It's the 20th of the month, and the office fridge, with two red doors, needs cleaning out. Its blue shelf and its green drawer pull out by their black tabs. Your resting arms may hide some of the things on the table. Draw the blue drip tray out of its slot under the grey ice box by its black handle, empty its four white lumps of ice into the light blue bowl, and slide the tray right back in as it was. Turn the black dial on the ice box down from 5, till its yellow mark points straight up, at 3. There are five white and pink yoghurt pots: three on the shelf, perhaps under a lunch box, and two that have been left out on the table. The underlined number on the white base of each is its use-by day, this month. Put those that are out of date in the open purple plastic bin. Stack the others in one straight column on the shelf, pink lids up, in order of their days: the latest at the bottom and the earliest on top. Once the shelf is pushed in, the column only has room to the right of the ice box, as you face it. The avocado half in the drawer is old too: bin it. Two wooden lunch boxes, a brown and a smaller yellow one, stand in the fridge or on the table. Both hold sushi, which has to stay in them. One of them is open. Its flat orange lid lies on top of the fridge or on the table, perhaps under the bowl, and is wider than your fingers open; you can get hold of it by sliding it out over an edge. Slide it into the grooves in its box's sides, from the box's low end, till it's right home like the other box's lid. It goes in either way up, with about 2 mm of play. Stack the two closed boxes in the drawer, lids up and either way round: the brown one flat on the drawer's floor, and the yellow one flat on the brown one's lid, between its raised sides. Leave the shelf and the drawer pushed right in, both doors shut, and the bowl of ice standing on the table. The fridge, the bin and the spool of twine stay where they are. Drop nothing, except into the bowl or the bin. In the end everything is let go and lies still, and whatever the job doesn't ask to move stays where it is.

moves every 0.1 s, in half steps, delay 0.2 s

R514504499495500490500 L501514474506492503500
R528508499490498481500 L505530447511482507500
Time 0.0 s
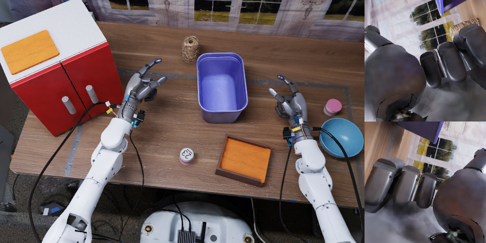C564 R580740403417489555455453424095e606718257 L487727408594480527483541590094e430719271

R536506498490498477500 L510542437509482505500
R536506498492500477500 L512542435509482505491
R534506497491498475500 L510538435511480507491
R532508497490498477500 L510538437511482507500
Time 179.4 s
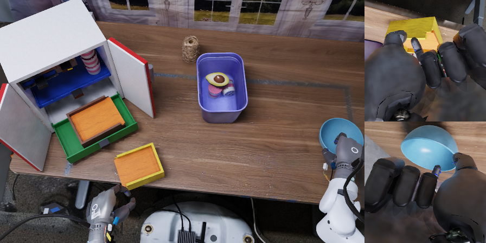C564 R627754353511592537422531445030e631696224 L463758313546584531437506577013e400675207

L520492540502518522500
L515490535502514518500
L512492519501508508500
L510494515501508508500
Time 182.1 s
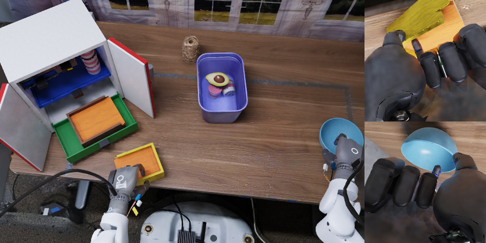C564 R628755353511592537422531445030e629698223 L471766329527593523457490590006e397689234

L498506498
L498476498
L498446498
L502454502
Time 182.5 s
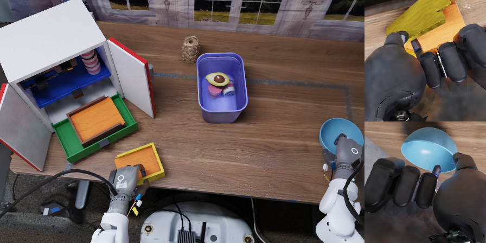C564 R628755353511592537422531445030e629698223 L471766328527594523457491590006e397688234

L504478504
hold
hold
hold
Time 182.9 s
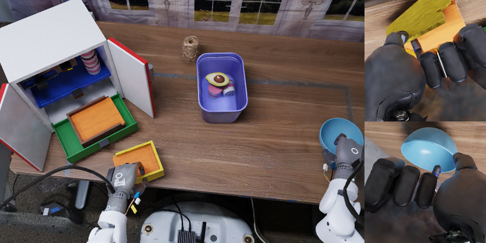C564 R628755353511592537422531445030e629698223 L471760329527593523457490590006e395685235

L487458515500492500497
L475420533500486500497
L471398551506486497497
L467402555506486497497
L463428558506488499497
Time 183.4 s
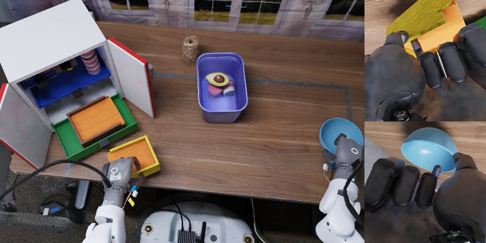C564 R628755353511592537422531445030e629698223 L467749333526594524451491587006e395684236

L464444562508492501497
L465458554506492501497
L455472555504494502497e502504496
L449484555e501502488
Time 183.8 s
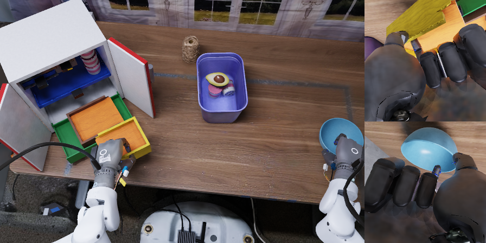C564 R628755353511592537422531445030e629698223 L460738343524593528445489583006e394683238

L445492552502494502497
L443498550
L445500552
L439502552500498500497
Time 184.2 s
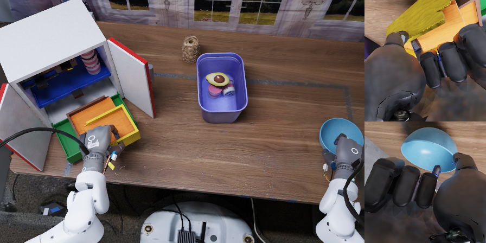C564 R628755353511592537422531445030e629698223 L451736353523593529444489582006e394683237

L444504546
L454504541
L465504534
L473502529
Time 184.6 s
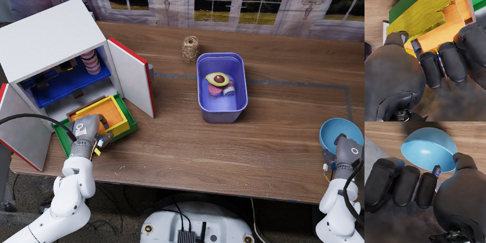C564 R628755353511592537422531445030e629698223 L441738362523593528443489582006e394682237

L484500518500498500497
L487500515
L489504515
L489506515
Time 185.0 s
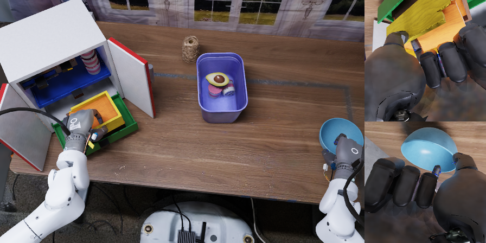C564 R628755353511592537422531445030e629698223 L438739366523593528442489581006e394683239

L493504515
L493504515
L491504515
L491504513
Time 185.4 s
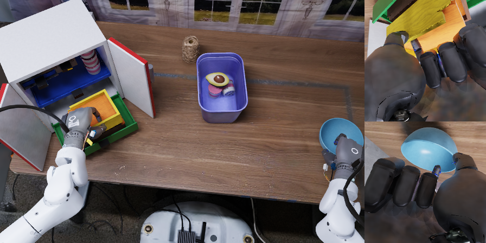C564 R628755353511592537422531445030e629698223 L436740368523593528442490581006e394683240

L495500509
L499498506
L500498504
hold
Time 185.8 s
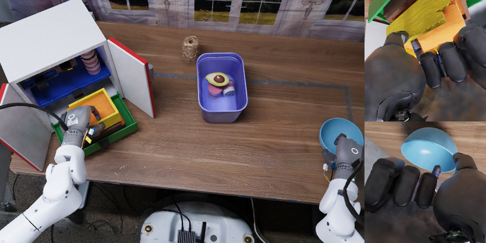C564 R628755353511592537422531445030e629698223 L435741369523593528442490581006e394683241

hold
L500496502
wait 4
L498502504496502498497
L499506508489502495497
L493508509491500495497
L493508509496500496497
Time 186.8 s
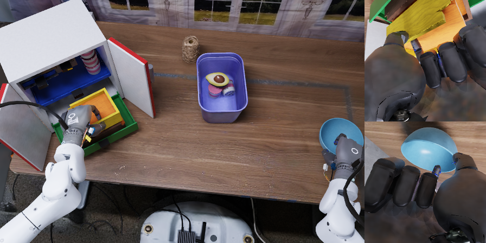C564 R628755353511592537422531445030e629698223 L435741370525594524443494582006e394683242

L493508507
L493506509
L496512504502500502497
L500520498504500504497
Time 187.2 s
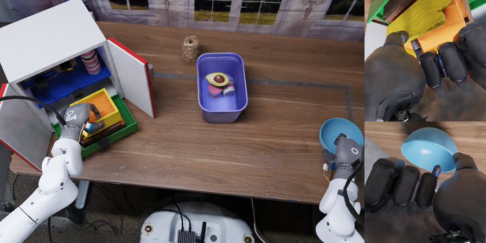C564 R628755353511592537422531445030e629698223 L434742372526594523443496582006e394683244

L501520494
L503518494504500504497
L503514494509500505497
L503516492
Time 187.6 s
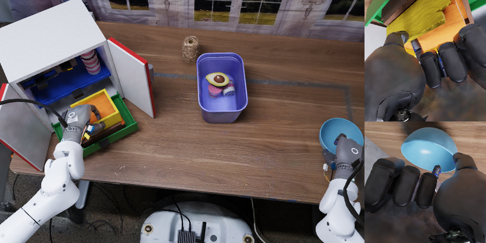C564 R628755353511592537422531445030e629698223 L434745372524593527443491582006e394684244

L503514492500500502497
L502512496
L500506498502500502514
L500498500502500502510
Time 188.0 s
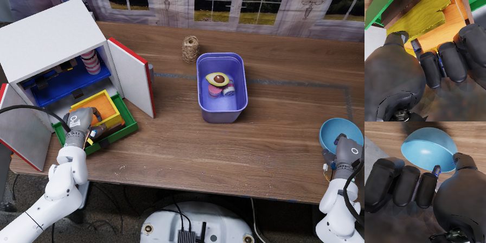C564 R628755353511592537422531445030e629698223 L435747371523593528443489582006e394685243

hold
L500504496
L498506496
L497506494
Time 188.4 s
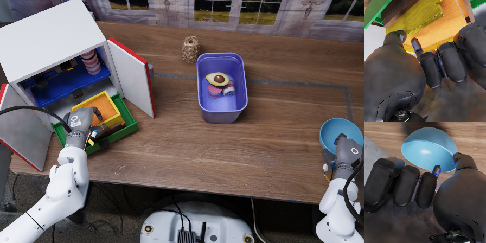C564 R628755353511592537422531445030e629698223 L435746371522593530444487582012e395685243

L499506494
L499508494
L500506496
L500504498
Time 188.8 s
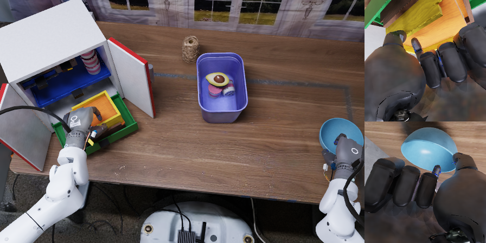C564 R628755353511592537422531445030e629698223 L435746371522593530444487582012e395685243

hold
hold
hold
hold
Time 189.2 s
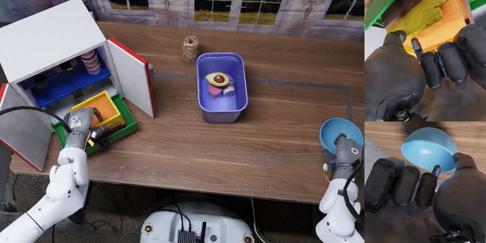C564 R628755353511592537422531445030e629698223 L435747371522593529444488582012e394684242

L495476492
L491450487
L502458464509498507500
L516480442516496517500
L525504449507498511500
L515524450509500511500
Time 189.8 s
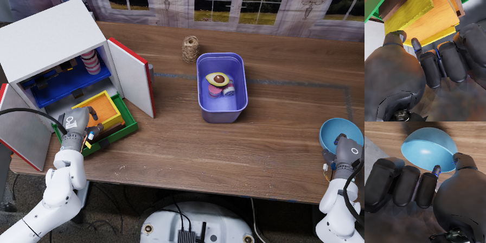C564 R628755353511592537422531445030e629698223 L434739365515592536443478579012e394683237

L497532446518498518500
L499544444507498513500
L489548451505500514495
L474544458514500517495
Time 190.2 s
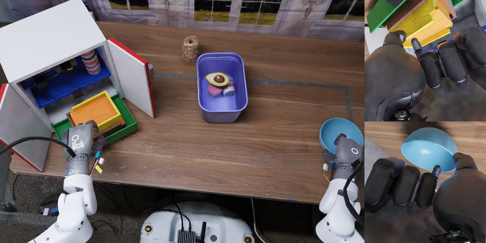C564 R628755353511592537422531445030e629698223 L435744355505590543444467576012e395684231

L469558453512498515500
L476566456512498517500
L480568462514500521500
L487556471510500515500
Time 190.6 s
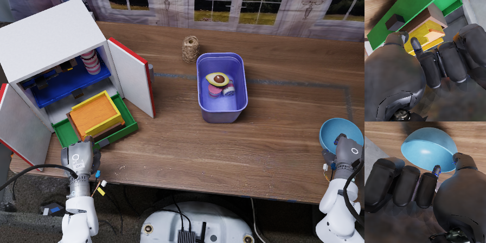C564 R628755353511592537422531445030e629698223 L429752348494584554449451571006e398687226

L503554488512498515495
L515552505518498520495
L502546524511500513500
L482526544505500506500e522532516
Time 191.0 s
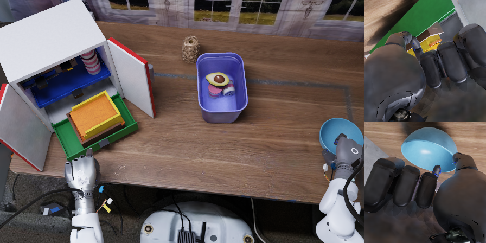C564 R628755353511592537422531445030e629698223 L428762345482576563456437564000e404696225

L476500545e511518509
L481498530
L481496532
L478498538
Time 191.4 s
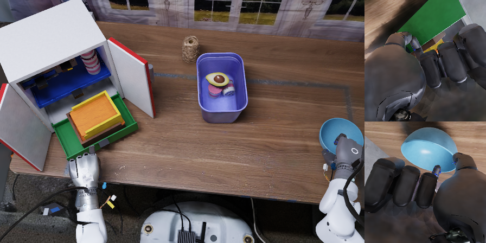C564 R628755353511592537422531445030e629698223 L425766352480574564458435563000e408703228

L469498551
L463498558
L460496564
L458496566
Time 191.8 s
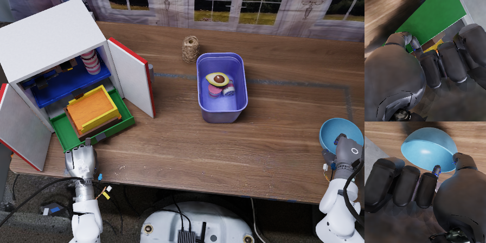C564 R628755353511592537422531445030e629698223 L420766360480574564458435563000e407703232

L472496543e502508520
L472496543e504508522
L467500553
L472498543
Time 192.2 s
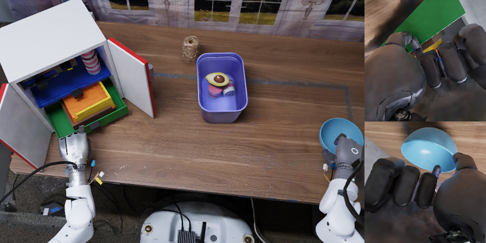C564 R628755353511592537422531445030e629698223 L415765370480574564458434563000e407705239

L474498539
L474500541
L472500543
L482500526
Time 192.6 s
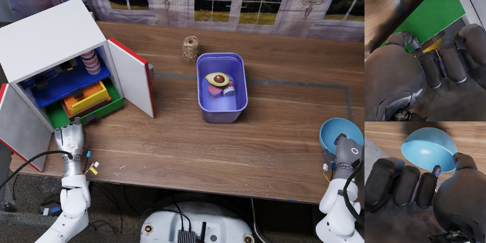C564 R628755353511592537422531445030e629698223 L409765379480574564458434563000e408706244

L486500519
L486500521
L484500522
L488500517
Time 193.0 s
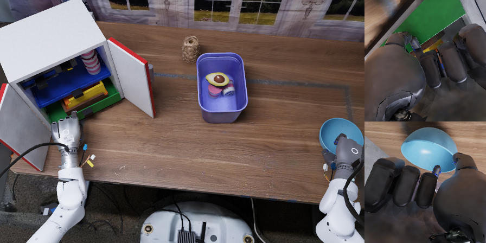C564 R628755353511592537422531445030e629698223 L406765384480574564458434563000e408706248

L489500515
L489500515
L489500515
L489500513
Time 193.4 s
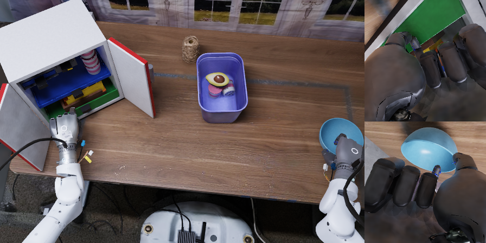C564 R628755353511592537422531445030e629698223 L404765387480574564458434563000e408706250

L493500509
L494500505
L496500502
hold
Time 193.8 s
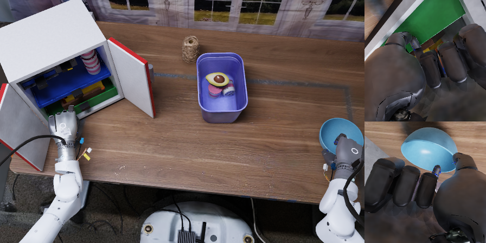C564 R628755353511592537422531445030e629698223 L403765389480574564458434563000e408707252

hold
L496500502
L494500505
L495500507
L495500507
L496500504
L496500504
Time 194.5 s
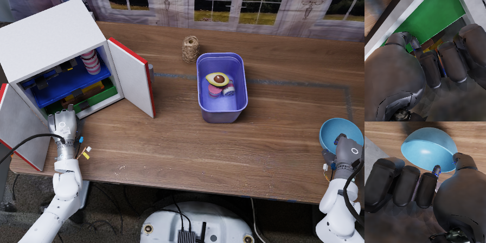C564 R628755353511592537422531445030e629698223 L402765390480574564458434563000e409707253

L496500504
L494500505
L494500505
L495500507
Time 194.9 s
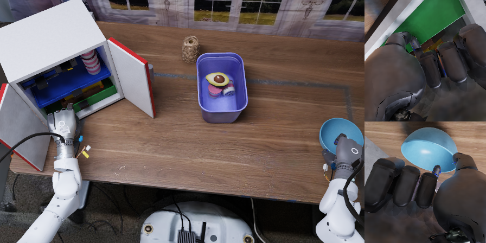C564 R628755353511592537422531445030e629698223 L402765391480574564458434563000e409707253

L500500500
hold
L500500498
L500498498
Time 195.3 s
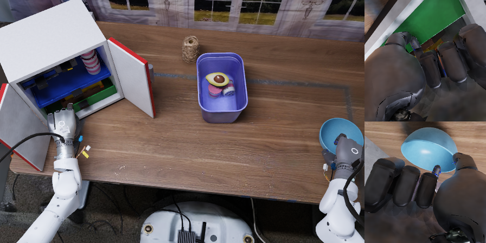C564 R628755353511592537422531445030e629698223 L402765391480574564458434563000e409707253

hold
hold
hold
hold
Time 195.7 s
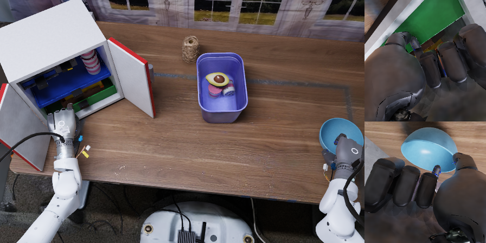C564 R628755353511592537422531445030e629699223 L402765390480574564458434563000e409707253

R505528508
R508554515
R508558515
R505536514
R503520510
R501506508500500500469
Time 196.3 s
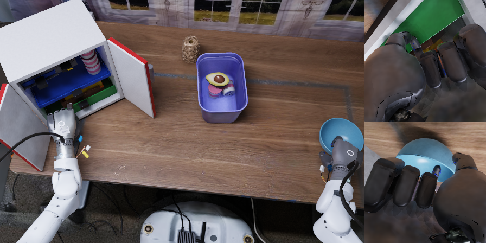C564 R629765354511592537422531445030e627702224 L402765390480574564458434563000e409707253

R500500504500500500469
R500496504
R500498504
R500498504
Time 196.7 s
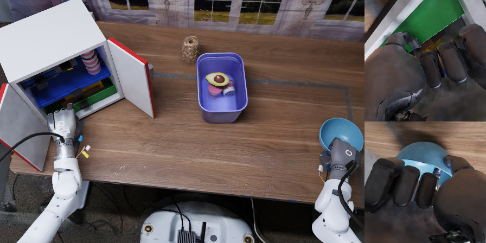C564 R629766355510593537422530445003e626703225 L402765390480574564458434563000e409707253

R502496502
R502480502
R502462502
R500452502
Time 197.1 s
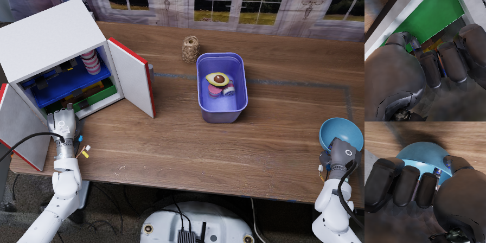C564 R629765355510593536422530445003e627703225 L402765390480574564458434563000e409707253

R498452500
R498472500
R500490500
hold
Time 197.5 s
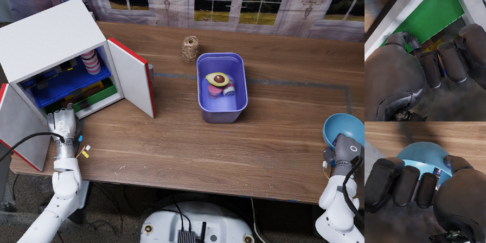C564 R629756356511592537422531445003e629700225 L402765390480574564458434563000e409706253

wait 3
R469498493498492500499 L510500483
R440498486496482502499 L519500466
R424498483496478502499 L526502457502502500500
R452500485498486502499 L517500472
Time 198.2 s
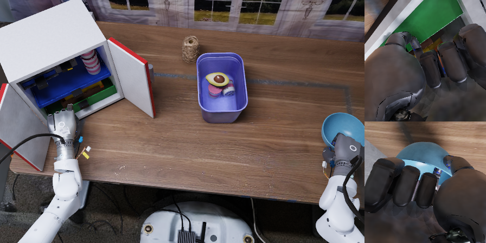C564 R624756355508593537425530441003e630698224 L403765387480574564458434562000e408706251

R450498487498486502499 L510488483504498504514
R440498484496482502499 L507470485509494507506
R426496483496478502499 L510468483511494507500
R450498487496486502499 L509480487507498505500
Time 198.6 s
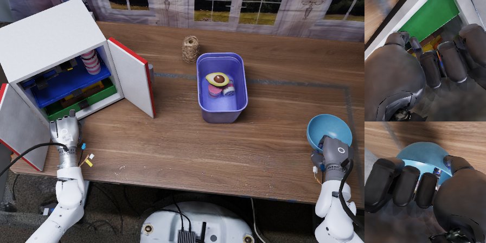C564 R612756352502594535432527432003e631695222 L406762383477571567459431559007e408706247

R450498487496486502499 L503472492509496507506
R438498486496480502499 L497456494515494511507
R426498483496478502499 L500450496517492512500
R452498487498486502499 L500470496511494507500
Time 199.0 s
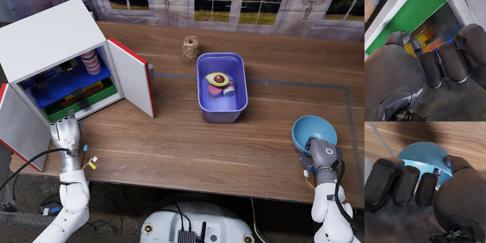C564 R600755349496594533441524423003e633692222 L406755381470563571462424552005e409707245

R448498487498486502499 L504466496511496507506
R438498486496482502499 L501452494515494511506
R424498483496478502499 L501446492517494512500e521518488
R451496491498486502499 L501468494511496507500e519518488
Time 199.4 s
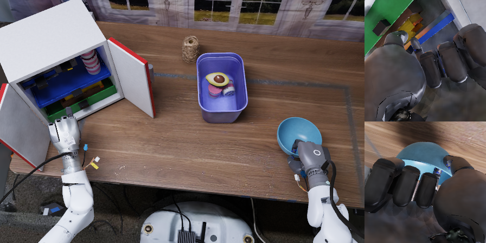C564 R589755346491595530450521416003e634690222 L405746379462554575466416542010e411709244

R451496491498484502499 L495468488511494507507
R439496488498480502499 L499452486513494511507
R426496485498478502499e496508504 L502444484517494512500
R451496491500486502499e494512501 L503464490511496509500
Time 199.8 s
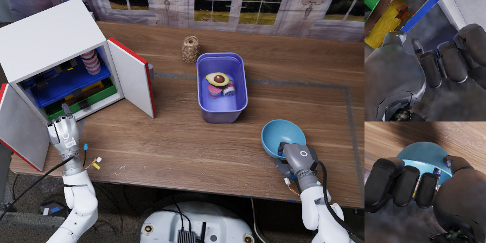C564 R578755343486595526460519410003e635689224 L405737377456543579471410533016e414711242

R449496493500486504499 L495466494511496509508
R437496490500482502499 L492452497515494511508e522518494
R424496487498478502499 L488442497517492512500e526520495
R449496491498486502499 L488464499511494507500
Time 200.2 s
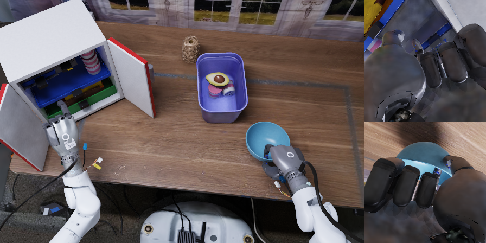C564 R566755341483596524471518406003e635690225 L406727375450531581478405523023e415713242

R449496495502486502499 L480460506511494509508
R435498492502482502499 L475450512515494511508
R424500487500478502499 L472438517517492512500e520516524
R451498493502486502499 L481460512511494509500e523518514
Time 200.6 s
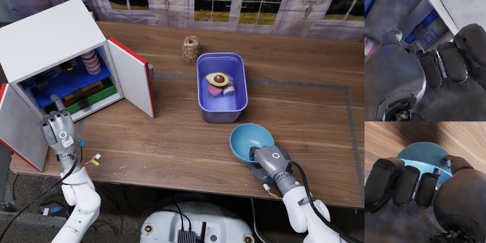C564 R554755338479595521483518403003e634692227 L402718376445520581484402513029e418715243

R453500495504486502499 L486488505
R439504494504482500499 L494502501
R427504491504478500499
R449502495502486502499
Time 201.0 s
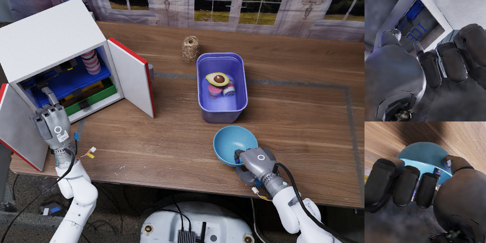C564 R543755336477595520495519402003e632696230 L399713377442513580487401508030e421717245

R451504497504486502499 Le518512496
R439506496508480499499 Le520512494
R425508493508478499499 L494502499
R452504499504486500499
